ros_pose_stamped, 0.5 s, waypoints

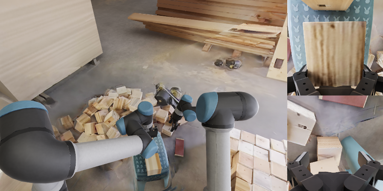R 580 -183 205, -17 33 -93, -98 6 20, 85. L 394 23 388, 0 0 -100, -13 99 0, 71. Camera -71 42 1226, 71 -2 -71, -5 -100 -2
right_pose: {position: {x: 0.5803, y: -0.1830, z: 0.2052}, orientation: {x: -0.659, y: 0.728, z: 0.182, w: 0.049}}
right_gripper: {position: 0.0848}
left_pose: {position: {x: 0.3936, y: 0.0235, z: 0.3879}, orientation: {x: -0.065, y: 0.998, z: 0.001, w: 0.001}}
left_gripper: {position: 0.0711}

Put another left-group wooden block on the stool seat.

right_gripper: {position: 0.0850}
left_pose: {position: {x: 0.3870, y: 0.0127, z: 0.3766}, orientation: {x: -0.064, y: 0.998, z: 0.002, w: 0.001}}
left_gripper: {position: 0.0311}
